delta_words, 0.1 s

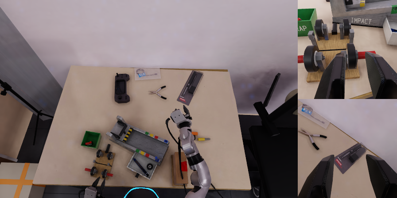R 156 871 424, -7 26 96, 83 -53 20, 42. L -243 1025 102, 29 26 92, 95 0 -30, 25. Camera 1099, 0 88 48, 100 1 0

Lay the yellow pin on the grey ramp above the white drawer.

R right 20 down 9 near 1 tipnear 3 cw 8 tipleft 7 open 1 L right 0 tipaway 0 open 1
